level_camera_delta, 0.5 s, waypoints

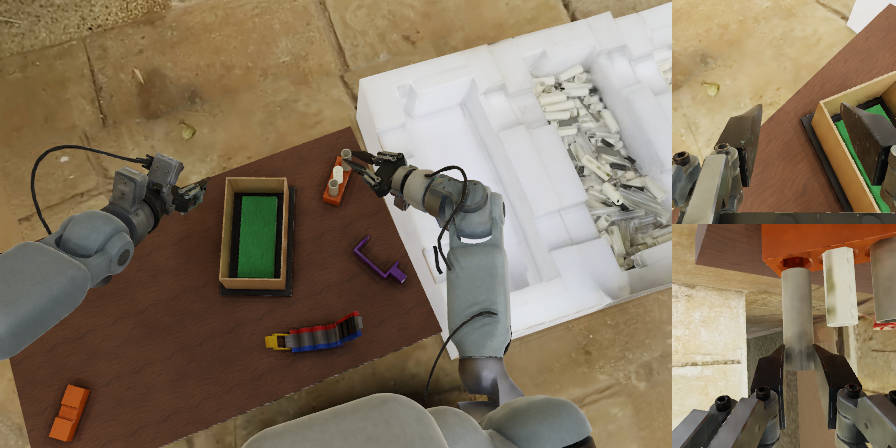R 28 1184 515, -73 43 53, -59 0 -81, 19. L -259 1095 442, 28 71 65, 92 -1 -40, 52. Camera 1447, 0 95 30, 100 0 0

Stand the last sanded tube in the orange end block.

R497504502503495504481 L500500500500499499501
